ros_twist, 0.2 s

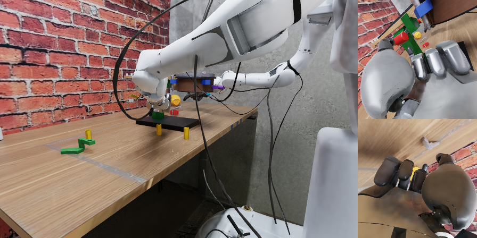R 708 -340 76, 60 26 -76, -40 92 0, 31, tips -66 -143 229, -61 -181 228, -30 -140 134, -6 -137 139, 10 -146 127. L 573 141 180, 39 -77 51, 1 -55 -83, 39, tips -62 146 219, -61 196 219, -28 153 120, -7 157 116, 12 161 110. Camera 28 820 242, 52 -83 -22, -85 -53 0

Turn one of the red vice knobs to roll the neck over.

right_twist: {linear: {x: 0.000, y: 0.000, z: 0.000}, angular: {x: 0.00, y: 0.00, z: 0.00}}
right_gripper: {position: 0.033}
right_thumb: {thumb_x: 0.000, thumb_y: 0.000, thumb_z: 0.000}
right_index: {index_x: 0.000, index_y: 0.000, index_z: 0.000}
right_middle: {middle_x: 0.000, middle_y: 0.000, middle_z: 0.000}
right_ring: {ring_x: 0.000, ring_y: 0.000, ring_z: 0.000}
right_little: {little_x: 0.000, little_y: 0.000, little_z: 0.000}
left_twist: {linear: {x: 0.025, y: -0.042, z: 0.032}, angular: {x: 0.00, y: 0.00, z: 0.00}}
left_gripper: {position: 0.042}
left_thumb: {thumb_x: 0.000, thumb_y: 0.000, thumb_z: 0.000}
left_index: {index_x: 0.000, index_y: 0.000, index_z: 0.000}
left_middle: {middle_x: 0.000, middle_y: 0.000, middle_z: 0.000}
left_ring: {ring_x: 0.000, ring_y: 0.000, ring_z: 0.000}
left_little: {little_x: 0.000, little_y: 0.000, little_z: 0.000}
